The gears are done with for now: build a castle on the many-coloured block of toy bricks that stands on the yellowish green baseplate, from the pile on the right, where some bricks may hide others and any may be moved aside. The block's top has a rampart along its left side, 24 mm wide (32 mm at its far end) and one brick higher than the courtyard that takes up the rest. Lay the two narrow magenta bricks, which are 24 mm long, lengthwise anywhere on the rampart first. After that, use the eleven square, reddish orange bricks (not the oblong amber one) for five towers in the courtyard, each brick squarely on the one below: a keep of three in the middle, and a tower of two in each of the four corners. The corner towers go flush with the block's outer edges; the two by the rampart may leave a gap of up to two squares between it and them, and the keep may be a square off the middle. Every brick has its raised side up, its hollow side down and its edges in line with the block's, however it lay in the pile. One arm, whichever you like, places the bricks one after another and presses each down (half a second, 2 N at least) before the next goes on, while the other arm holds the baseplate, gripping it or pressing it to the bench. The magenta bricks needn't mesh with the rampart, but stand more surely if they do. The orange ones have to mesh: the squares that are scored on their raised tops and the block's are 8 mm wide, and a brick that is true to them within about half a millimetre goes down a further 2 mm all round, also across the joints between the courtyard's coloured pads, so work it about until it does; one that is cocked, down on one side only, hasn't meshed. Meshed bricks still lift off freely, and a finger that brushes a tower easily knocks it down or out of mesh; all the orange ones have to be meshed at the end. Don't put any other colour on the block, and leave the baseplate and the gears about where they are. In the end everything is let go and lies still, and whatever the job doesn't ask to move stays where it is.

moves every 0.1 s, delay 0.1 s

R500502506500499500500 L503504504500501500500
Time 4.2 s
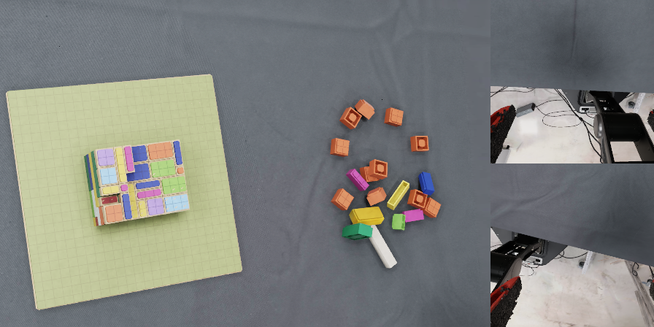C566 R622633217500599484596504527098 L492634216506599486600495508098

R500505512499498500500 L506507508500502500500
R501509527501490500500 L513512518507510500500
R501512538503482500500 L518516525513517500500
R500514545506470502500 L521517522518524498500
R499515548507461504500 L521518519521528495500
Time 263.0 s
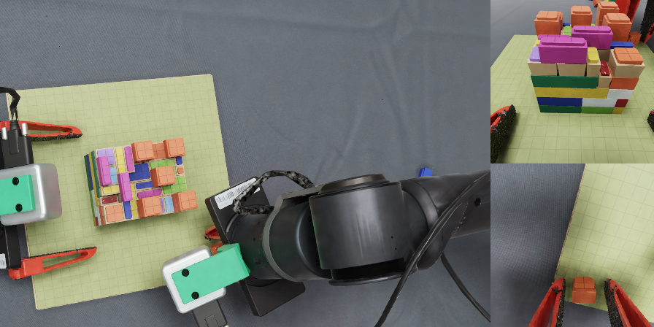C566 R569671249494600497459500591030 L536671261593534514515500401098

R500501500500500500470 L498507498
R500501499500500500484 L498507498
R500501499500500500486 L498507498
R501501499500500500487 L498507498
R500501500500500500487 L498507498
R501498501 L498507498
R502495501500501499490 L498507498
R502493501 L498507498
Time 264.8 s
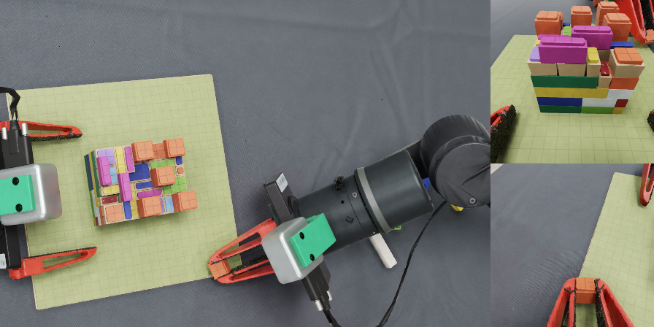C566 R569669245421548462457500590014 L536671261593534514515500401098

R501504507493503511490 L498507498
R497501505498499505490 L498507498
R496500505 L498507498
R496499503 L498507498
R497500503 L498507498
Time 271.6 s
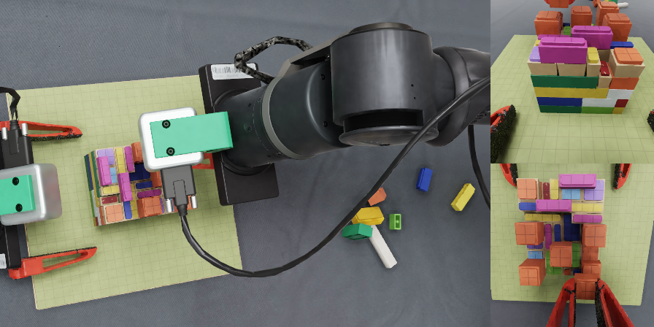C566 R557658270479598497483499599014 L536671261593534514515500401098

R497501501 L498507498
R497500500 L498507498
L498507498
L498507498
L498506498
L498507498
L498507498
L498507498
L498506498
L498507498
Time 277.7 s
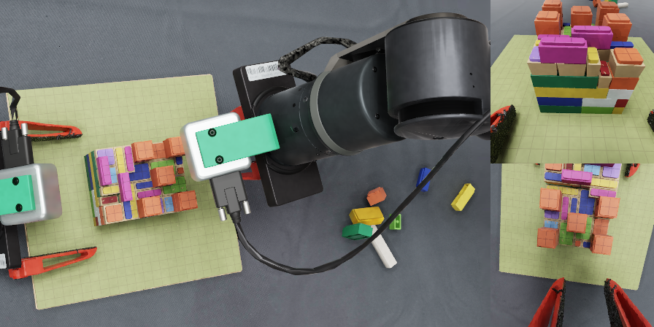C566 R566653269476597493469499595030 L536671261593534514515500401098

R586508493496478506500 L498507498
R586509493496481505500 L498507498
R584510492495484504500 L498507498
R571513492496490502500 L498507498
R558514492497496500500 L498507498
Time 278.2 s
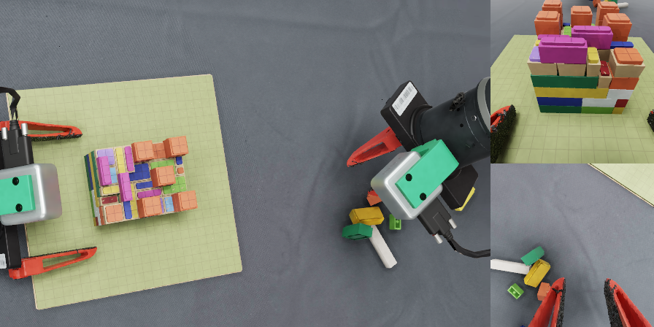C566 R603657266472593476434499575030 L536671261593534514515500401098

R531514495499499500500 L498507498
R510514500 L498507498
R500509501 L498507498
R498504500 L498506498
L498507498
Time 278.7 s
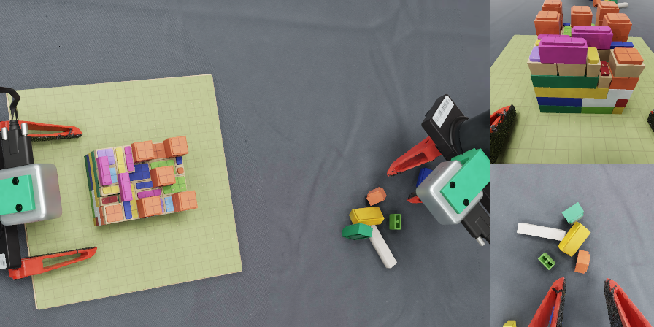C566 R615662265473593474433501574030 L536671261593534514515500401098

L498507498
L498507498
L498507498
L498507498
L498507498
L498507498
L498507498
L498507498
L498507498
L498507498
R498509496 L498506498
R497518491 L498507498
R496519490 L498507498
R496516493 L498507498
R496510498 L498507498
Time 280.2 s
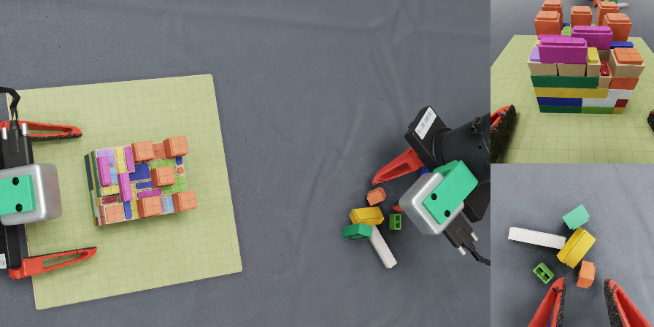C566 R614668263473593474432500573030 L536671261593534514515500401098

R496506499 L498507498
R498503501 L498507498
R499503501 L498506498
R500502501 L498507498
L498507498
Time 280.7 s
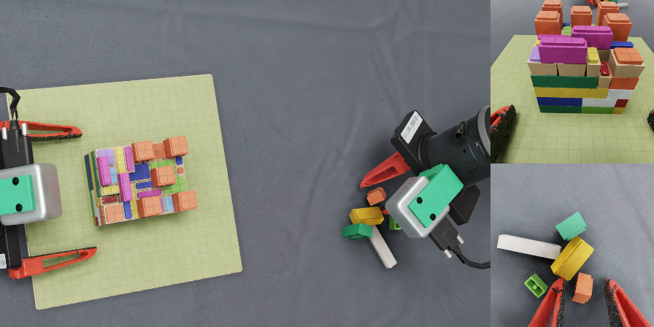C566 R612670263473593474432500573030 L536671261593534514515500401098

R500500500501500500470 L498507498
R500500500501500500470 L498507498
R501500500500501500484 L498507498
R501500500500501500490 L498507498
R500500500500500500490 L498506498
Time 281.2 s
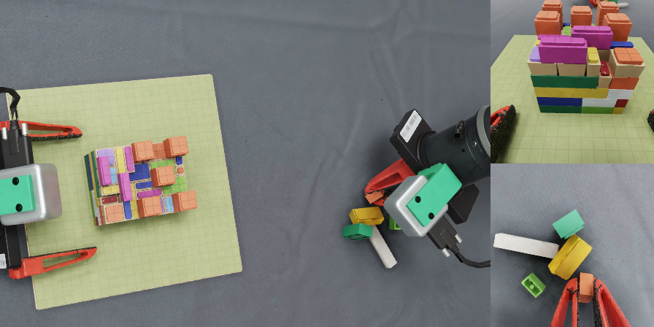C566 R612671263473593475432500573011 L536671261593534514515500401098

R500500500500500500490 L498507498
R501497501 L498507498
R502494501 L498506498
R502492501 L498507498
R502492501 L498507498
R502495501 L498507498
R502497500 L498507498
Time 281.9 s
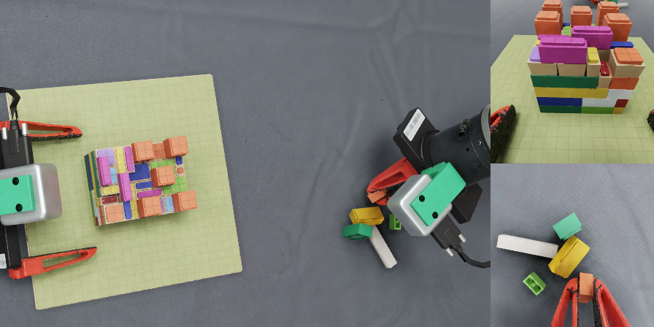C566 R612669263472593475432499573011 L536671261593534514515500401098

R502498500 L498506498
R502498500 L498506498
R501498500 L498507498
R502498500 L498507498
L498507498
L498507498
L498507498
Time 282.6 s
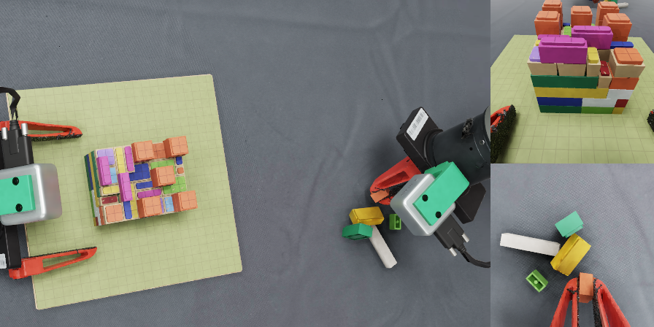C566 R612669263472593475432500573011 L536671261593534514515500401098

L498507498
L498507498
L498506498
L498507498
R501493505501499499490 L498507498
R503484509502498499490 L498507498
R505491512512489490490 L498507498
R508502511520481481490 L498507498
R504510506526474479490 L498507498
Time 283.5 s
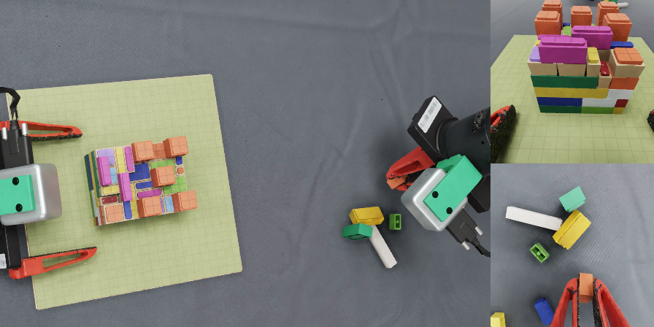C566 R616665267485598484425500567011 L536671261593534514515500401098

R499513502530470480490 L498507498
R498513502526474485490 L498507498
R500511506521479490490 L498507498
R501509509512489496490 L498506498
R498508505503497500490 L498507498
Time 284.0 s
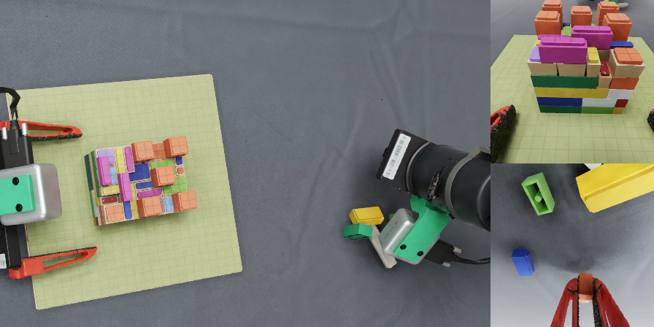C566 R618669273510595530405501531011 L536671261593534514515500401098

R499506506 L498507498
R499504505502501500490 L498507498
R497503503 L498507498
R497503502 L498507498
R497503502500499501514 L498507498
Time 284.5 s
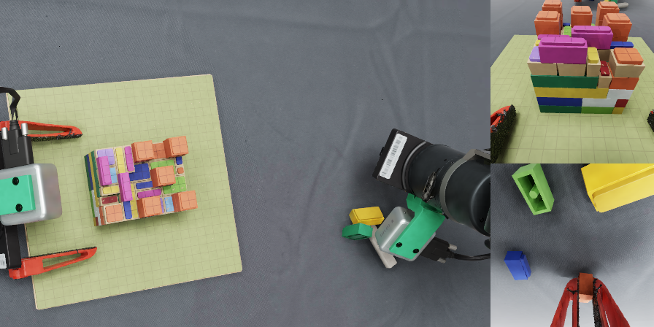C566 R619670275511594533405500530010 L536671261593534514515500401098

R497502501500499501509 L498507498
R497502500500499501506 L498507498
R498501500 L498507498
R498501500 L498507498
L498507498
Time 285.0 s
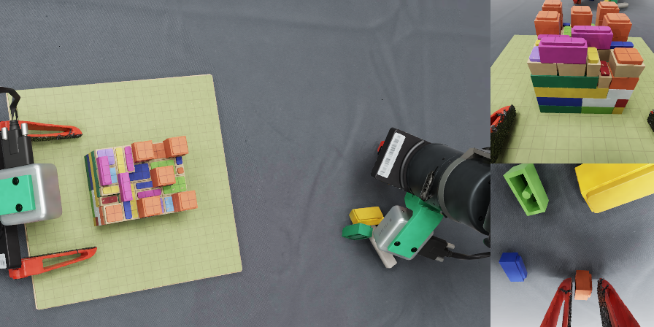C566 R618671275510594533405500530020 L536671261593534514515500401098

L498507498
L498507498
L498507498
L498507498
L498507498
L498507498
L498507498
L498507498
L498506498
L498507498
L498507498
L498507498
L498507498
R501496502501501500500 L498507498
R502492503 L498506498
R502486504501501499510 L498507498
R500481505502501499510 L498507498
R499482505500515501506 L498506498
R499485504498530502500 L498507498
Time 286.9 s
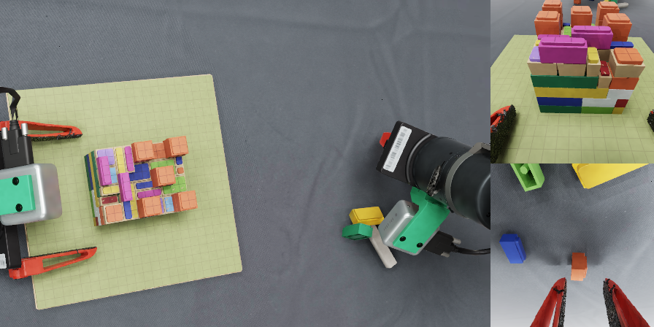C566 R619666276512594532408499539029 L536671261593534514515500401098

R495487505497540506500 L498507498
R493490504497546510500 L498507498
R496492503497547508500 L498506498
R498493502496548506500 L498506498
R496494502496548505500 L498507498
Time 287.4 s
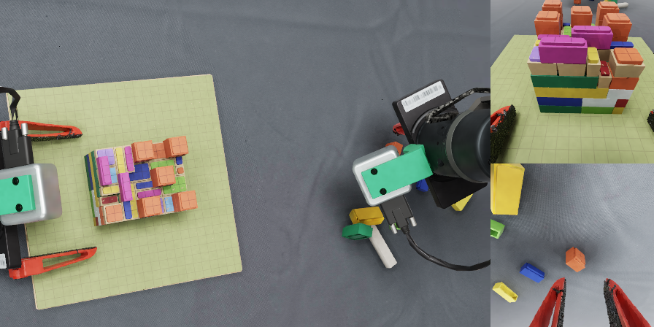C566 R617663275518597513461495592029 L536671261593534514515500401098

R496493503496548503500 L498507498
R496495501497545502500 L498506498
R496497499497542501500 L498507498
R499506498498524501500 L498507498
R502514500501508501500 L498507498
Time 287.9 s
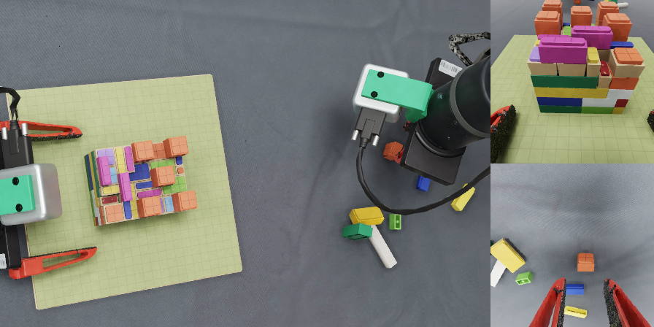C566 R617662275516598493539500592029 L536671261593534514515500401098

R502510499 L498507498
R502505497 L498507498
L498507498
L498507498
L498507498
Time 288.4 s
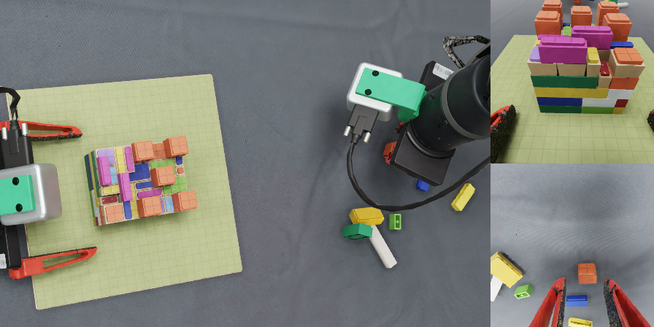C566 R616665275515599493543500590029 L536671261593534514515500401098

L498506498
L498507498
L498507498
L498507498
L498507498
L498506498
L498506498
L498507498
L498507498
R503506499499496499500 L498507498
R506512497498493499500 L498507498
R504514496498494499500 L498507498
R502515496499495499500 L498507498
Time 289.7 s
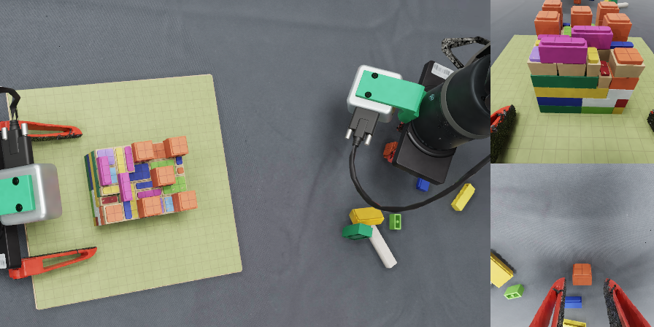C566 R618668275517598493538500593029 L536671261593534514515500401098

R500511499499497500500 L498507498
R499507499 L498506498
R498503499500499501500 L498507498
R497502499501499501500 L498507498
R498502499 L498507498
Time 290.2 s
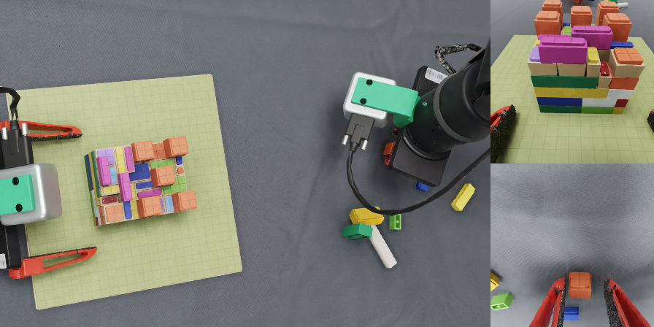C566 R619671275517598494537500593029 L536671261593534514515500401098

R498502498 L498506498
R498502498500499500471 L498506498
R498501498500500500471 L498507498
R498501498499500500485 L498507498
R498501498499499500487 L498507498
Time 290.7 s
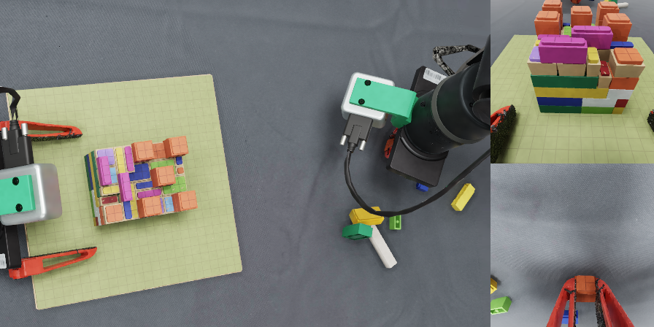C566 R619671275517598494537499593014 L536671261593534514515500401098

R498501498499499500487 L498506498
R498500498500499500487 L498507498
R499498499 L498507498
R499495501500500501490 L498507498
R500493501 L498507498
R501493500500500500490 L498507498
R502494501 L498507498
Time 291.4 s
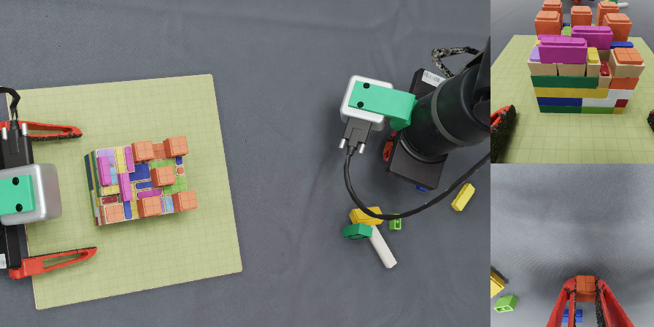C566 R618671274516599494536500593014 L536671261593534514515500401098

R502496501 L498507498
R502497501 L498507498
R502498501 L497507498
R502498501 L498507498
R501498501 L498507498
R501499501 L498506498
R501499500 L498507498
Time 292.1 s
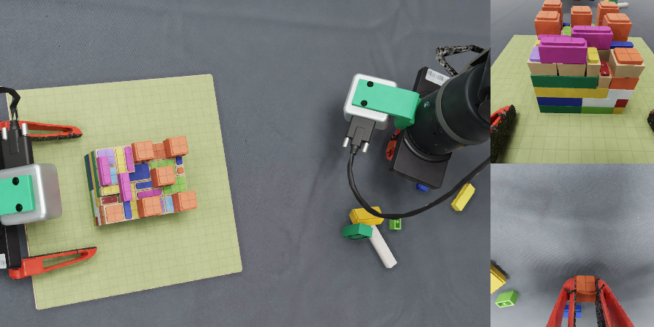C566 R619670275516599494536500593014 L536671261593534514515500401098

L498507498
L498507498
L498507498
L498506498
L498507498
R498493500 L498507498
R496486500 L497507498
R481491491502497505490 L498507498
R467499481503495509490 L498507498
R454505471505488522490 L498506498
R448508467507483534490 L498507498
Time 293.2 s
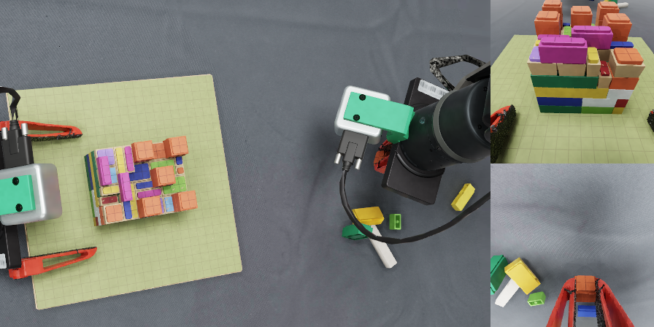C566 R609666270505600498531500595014 L536671261593534514515500401098

R456507464505483540490 L498507498
R461506464503483542490 L498506498
R462505469500485541490 L498506498
R458504473498486539490 L498507498
R462505482498491528490 L498507498
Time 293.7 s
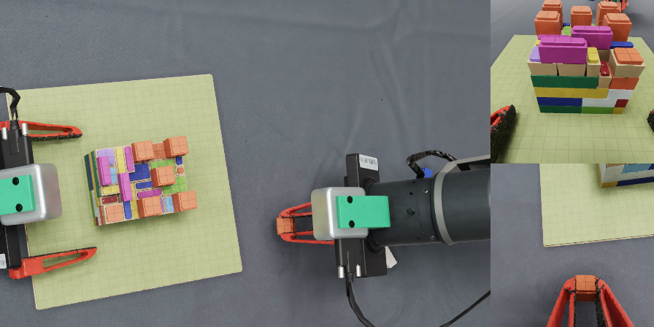C566 R582666253436577493493503600014 L536671261593534514515500401098

R464504485498495518490 L498506498
R470506490499496510490 L498507498
R479511495500498504490 L498507498
R488511499 L498507498
R493509500 L498507498
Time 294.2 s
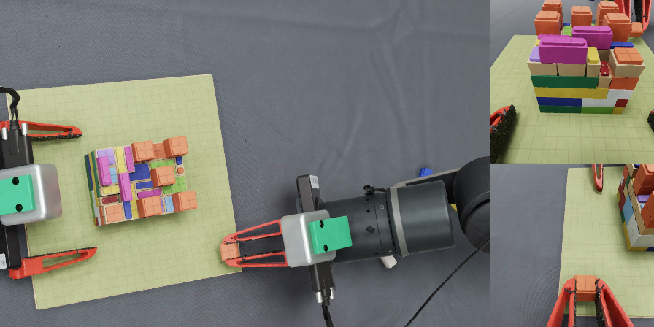C566 R570669248421560486485502599014 L536671261593534514515500401098

R496506501 L498507498
R497504501 L498507498
R497502501 L498507498
R497502501 L498507498
R497501501501500501520 L498506498
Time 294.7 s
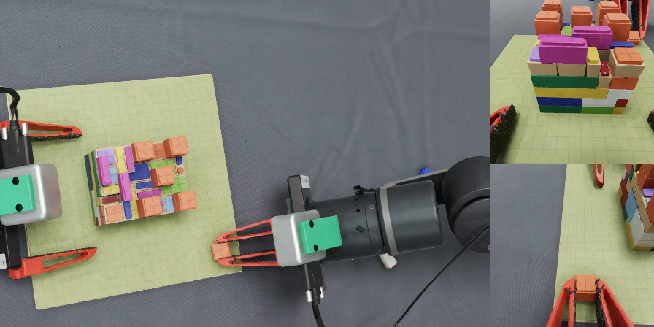C566 R569671249421560486484502599014 L536671261593534514515500401098

R497501500501500501520 L498507498
R497501500501500501515 L498507498
R498501500 L498507498
L498507498
L498507498
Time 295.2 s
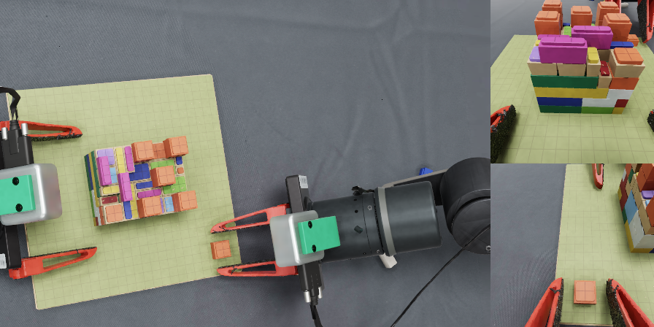C566 R569671249421559487484501599033 L536671261593534514515500401098

L498507498
R500494506502500496515 L498506498
R500488511504499491515 L498507498
R499485510507498480508 L498507498
R499486508508499471500 L498507498
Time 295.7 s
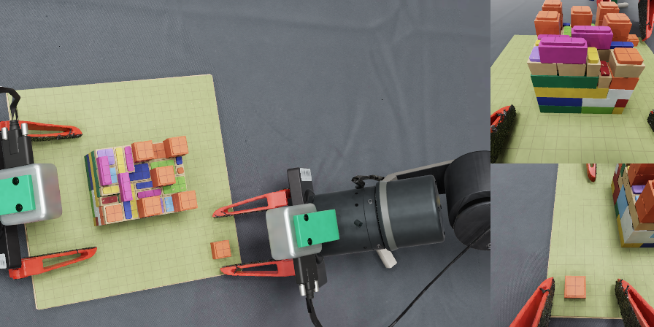C566 R570671251428569489486501599047 L536671261593534514515500401098

R495486503508498467500 L498507498
R494489499507497465500 L498507498
R490493494504496474500 L498507498
R488495490502497482500 L498506498
R493502492501498491500 L498506498
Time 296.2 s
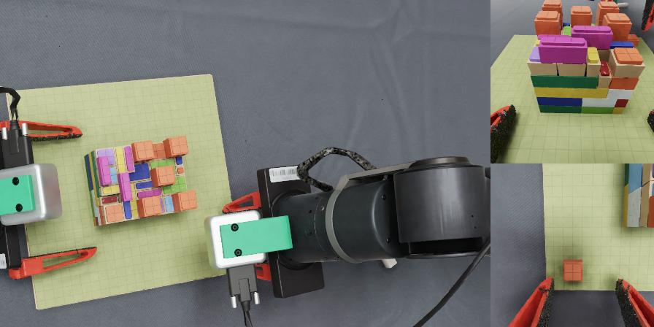C566 R572668251478598497486500599047 L536671261593534514515500401098

R493507495500498499500 L498507498
R498506497 L498507498
R501503499 L498507498
L498506498
L498507498
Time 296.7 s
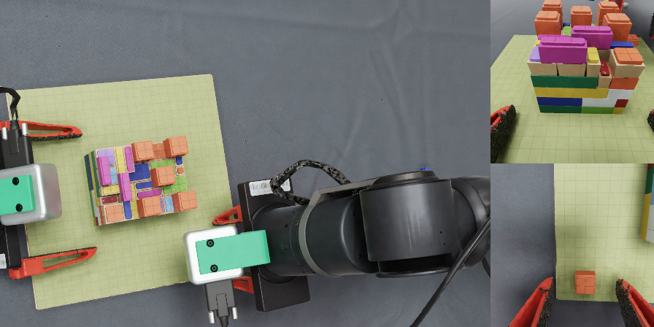C566 R570669249480598496485501599047 L536671261593534514515500401098

L498507498
L498506498
L498507498
L498507498
L498506498
L498507498
L498507498
L498507498
L498506498
R500503499500500500482 L498507498
R500506498500500500482 L498507498
R500506498499500500490 L498507498
R499505499 L498507498
R500503500 L498507498
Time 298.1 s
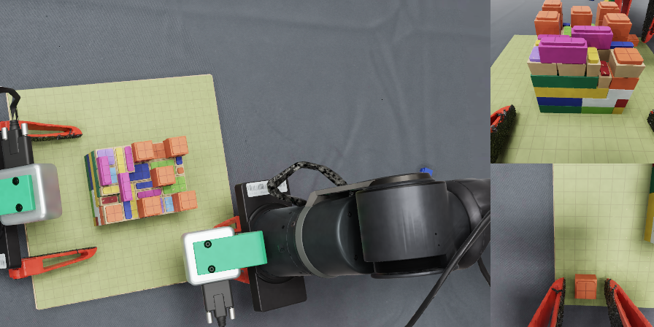C566 R570671249479598496484500599030 L536671261593534514515500401098

R500502499 L498506498
R500501499500500500470 L498506498
R500500500500500500470 L498507498
R500500499500500500484 L498507498
R500500499500500500487 L498506498
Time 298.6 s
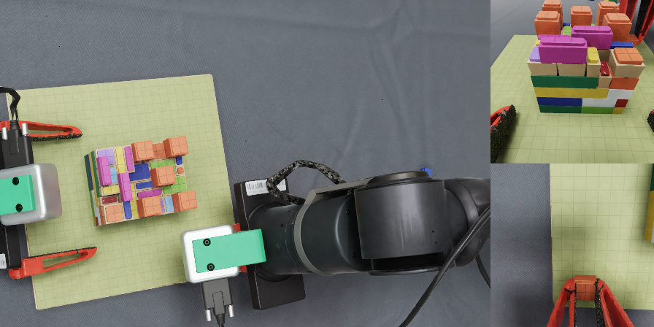C566 R570672249479598496484500599014 L536671261593534514515500401098

R500500499500500500487 L498507498
R500500500500500500487 L498507498
R500497501 L498506498
R500494502 L498507498
R501493500 L498507498
R501493500 L498506498
R499482507502500500490 L498507498
R497471517504500501490 L498507498
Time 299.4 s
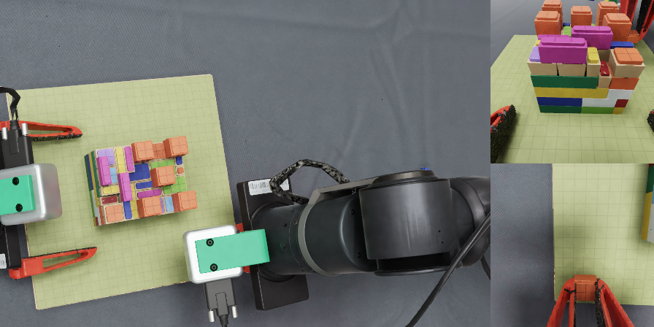C566 R570669249479598496484500599014 L536671261593534514515500401098

R490457527504499500490 L498507498
R483449530 L498507498
R474459531 L498507498
R469474527500499501490 L498506498
R470496512497498501490 L498507498
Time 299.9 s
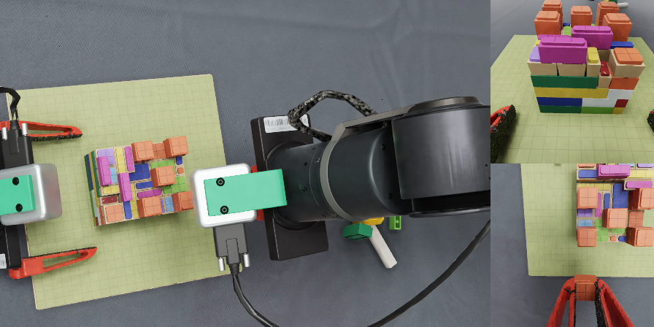C566 R564652261480598499485498599014 L536671261593534514515500401098

R473509503 L498507498
R480511498 L498507498
R486508499 L498507498
R491504501 L498506498
R493503501 L498507498
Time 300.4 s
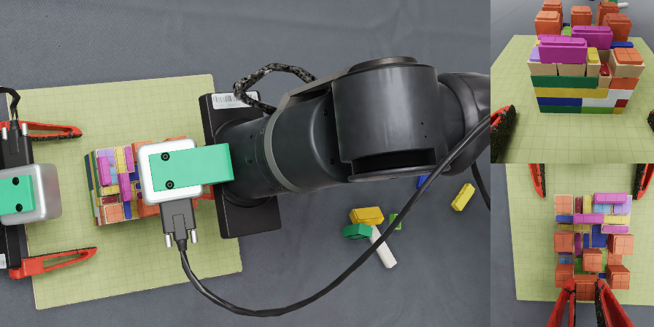C566 R556654264479598496484500599014 L536671261593534514515500401098

R495503499 L498507498
R496503500 L498506498
R496502500 L498507498
R496501499 L498507498
R496500499 L498506498
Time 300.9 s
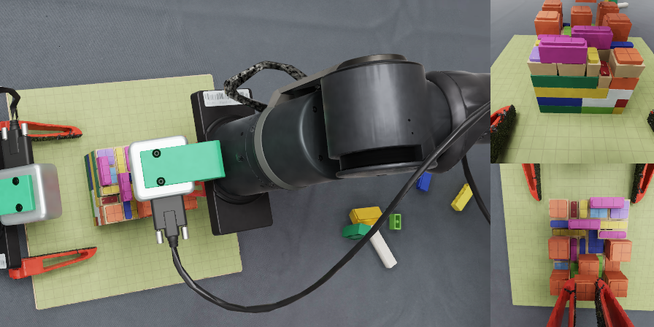C566 R555656264479598496484500599014 L536671261593534514515500401098

R497500499 L498507498
R497500499 L498507498
R497500499 L498507498
R498500500 L498507498
L498507498
L498507498
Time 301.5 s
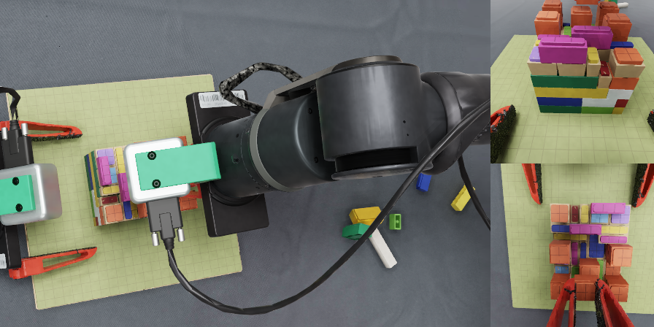C566 R554656264479598496483500599014 L536671261593534514515500401098

L498507498
L498506498
L498507498
L498507498
L498506498
L498507498
R499500499 L498507498
R498501499 L498507498
R498501500 L498507498
R498502501 L498507498
R498502501 L498507498
R497501500 L498507498
R498501500 L498507498
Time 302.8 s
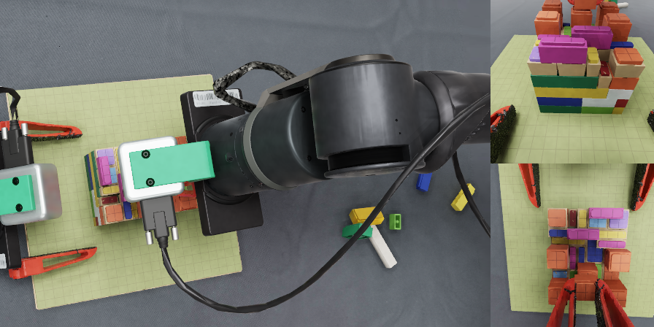C566 R553656264479598496483500599014 L536671261593534514515500401098

R499501500 L498507498
R500501500 L498506498
R499501501 L498507498
R499501501 L498507498
R499501502 L498507498
R499501502 L498507498
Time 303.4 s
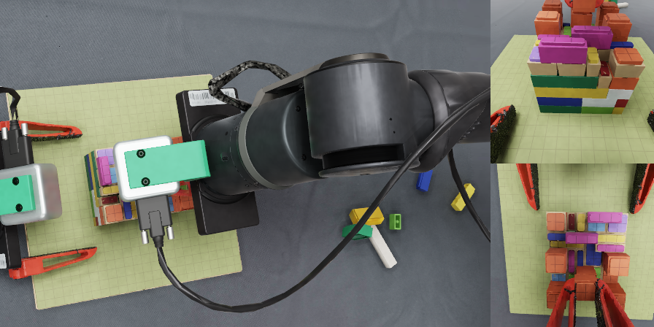C566 R552657264479598496483500599014 L536671261593534514515500401098

R499502501 L498507498
R499502500 L498507498
R500503500 L498506498
R501505499 L498507498
R502506499 L498507498
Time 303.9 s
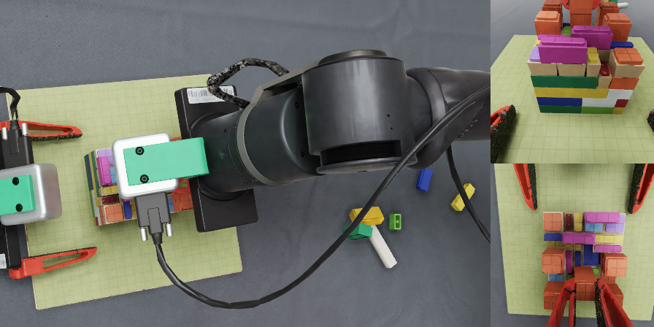C566 R552657265479598496483500599014 L536671261593534514515500401098

R501506499 L498507498
R501505499 L498507498
R501505499 L498507498
R501505499 L498507498
R501505499 L498507498
R501505499 L498507498
R500505499 L498507498
R500505499 L498507498
R501505499 L498507498
R501505499 L498506498
R500505499 L498507498
R500505499 L498507498
R501505499 L498507498
R501502499 L498507498
R500498499 L498506498
R499498499500501500517 L498506498
R500499499500500500517 L498507498
R501499500500500500513 L498507498
L498507498
R501498501 L498506498
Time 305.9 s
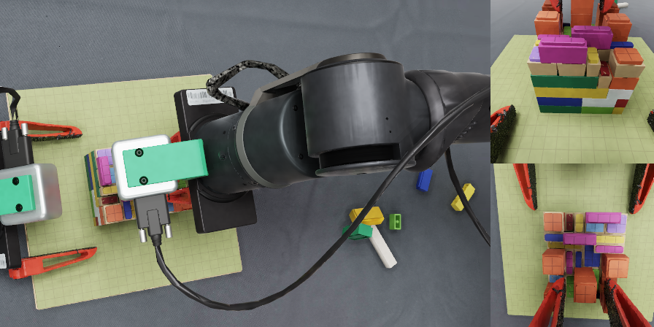C566 R552657265479598497483500599030 L536671261593534514515500401098

R501498500 L498507498
L498507498
R501495502 L498506498
R501492503501500500500 L498507498
R501487505 L498507498
R503484506502501500500 L498507498
R511480505501502499540 L498507498
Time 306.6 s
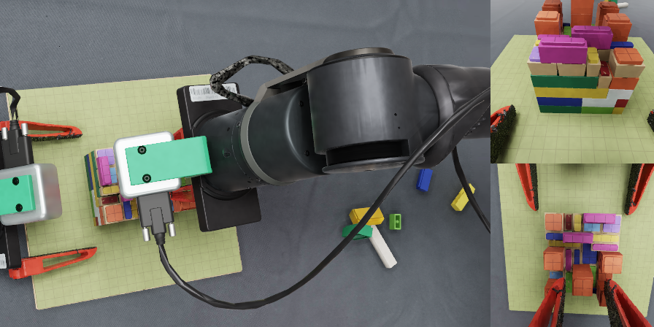C566 R552654265479598497483499598030 L536671261593534514515500401098

R518477502500501498540 L498507498
R520485501499501499535 L498507498
R520495500499502500517 L498507498
R513501499499502500506 L498507498
R506501499 L498506498
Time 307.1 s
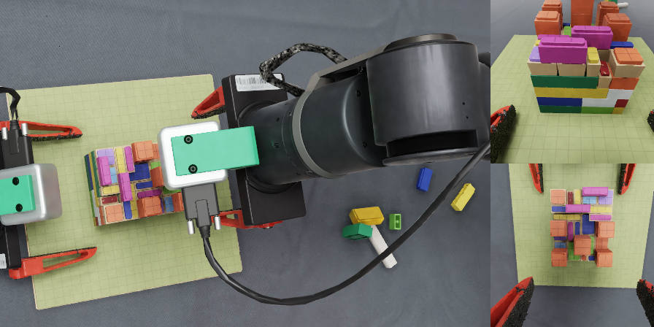C566 R558648266479598497484500599079 L536671261593534514515500401098

R502501499 L498507498
L498507498
L498507498
L498507498
L497507498
L498507498
L498507498
L498507498
L498507498
L498507498
L498507498
R505493502501500500519 L499503499
R510487504502500500519 L500499500
R525480502502501500510 L499496501
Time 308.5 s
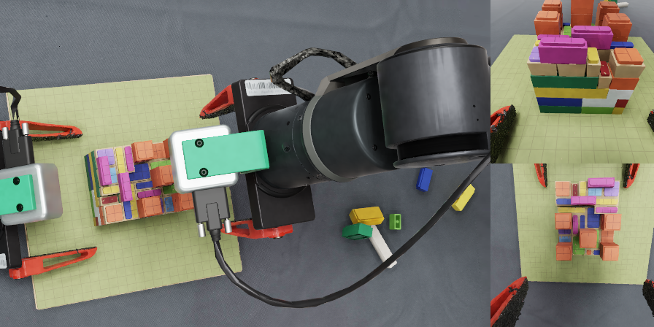C566 R560647265479598496484500599092 L536671261593535514515500401098

R537476499 L499493502500499501500
R546479496 L496486503
R549483495 L493479504502501500500
R537491495 L481468503
R526496498500501500500 L472459501
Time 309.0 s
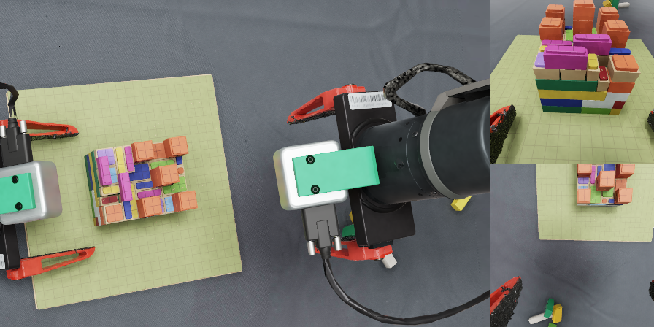C566 R578638262479598497485500599097 L535668261592536515516499401098

R512499499 L461458498
R504499500 L455459497
L464471495500500500500
L476482494
L491489496
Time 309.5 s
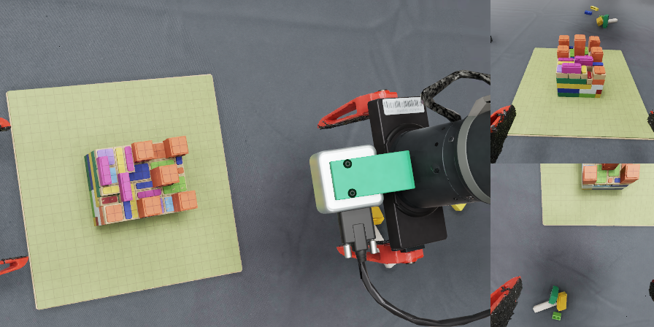C566 R582638261479598497485500599097 L518654259592537515516500401098

L498492498
L501493500
L501493500
L501493500
L501493500
L501494500
